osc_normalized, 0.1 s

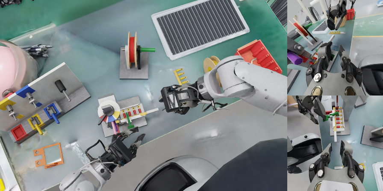R 315 -157 108, 31 69 -65, 91 -42 -1, 27. L 298 -37 97, 11 -98 -13, -96 -7 -26, 20. Camera 224 2 891, 20 -16 -97, -62 -78 0

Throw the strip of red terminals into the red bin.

[0.003, 0.010, -0.001, -0.001, 0.001, 0.015, 0.55, 0.000, 0.000, 0.000, 0.000, 0.000, 0.000, 0.67]
